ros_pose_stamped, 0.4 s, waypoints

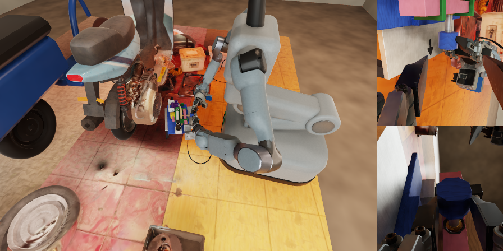R 271 -23 155, 10 100 -1, -1 1 100, 28. L 238 76 211, 38 -80 -47, 16 -44 88, 48. Camera 63 880 1126, 16 -63 -76, -97 -25 0
right_pose: {position: {x: 0.2710, y: -0.0235, z: 0.1553}, orientation: {x: 0.030, y: 0.708, z: 0.704, w: 0.038}}
right_gripper: {position: 0.0278}
left_pose: {position: {x: 0.2382, y: 0.0764, z: 0.2109}, orientation: {x: 0.840, y: 0.169, z: 0.128, w: 0.500}}
left_gripper: {position: 0.0484}

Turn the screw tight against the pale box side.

right_pose: {position: {x: 0.2720, y: -0.0241, z: 0.1550}, orientation: {x: 0.029, y: 0.709, z: 0.704, w: 0.036}}
right_gripper: {position: 0.0559}
left_pose: {position: {x: 0.2380, y: 0.0764, z: 0.2107}, orientation: {x: 0.840, y: 0.169, z: 0.129, w: 0.499}}
left_gripper: {position: 0.0486}
